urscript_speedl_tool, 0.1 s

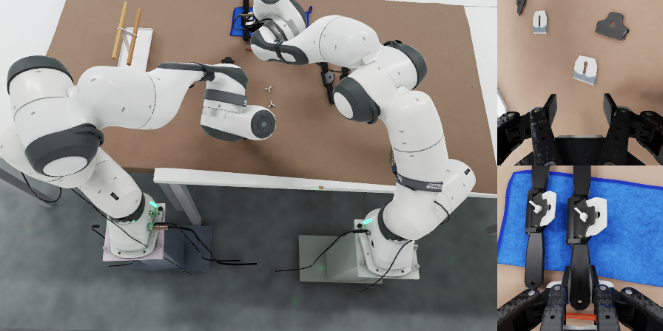R 61 1073 973, -2 91 42, 100 1 3, 24. L -58 1050 593, -29 81 51, 55 58 -61, 60. Camera 1114, 1 93 37, 100 -1 0

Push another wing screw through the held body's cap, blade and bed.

speedl(in_tool([-0.012, -0.001, 0.033, 0.02, 0.00, 0.02]), a=5) # right
rq_move(255) # right
speedl(in_tool([0.000, 0.000, 0.000, 0.00, 0.00, 0.00]), a=5) # left
rq_move(81) # left
